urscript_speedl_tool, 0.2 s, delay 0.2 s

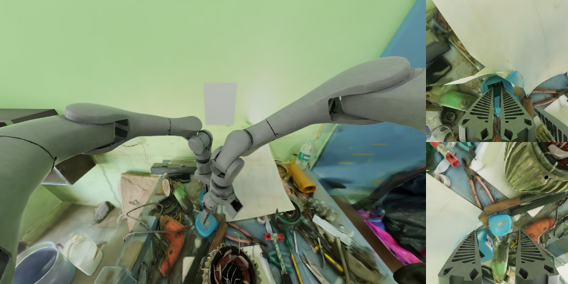R -6 570 339, -14 98 14, -71 0 -70, 111. L -28 585 466, 6 99 9, 85 0 -53, 17. Base. Camera 702, 0 51 86, 100 1 0

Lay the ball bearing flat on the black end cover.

speedl(in_tool([0.000, 0.000, 0.000, 0.00, 0.00, 0.00]), a=5) # right
rq_move(17) # right
speedl(in_tool([-0.128, -0.072, -0.068, 0.05, -0.10, -0.32]), a=5) # left
rq_move(187) # left
set_base([0.000, 0.000, 0.00])
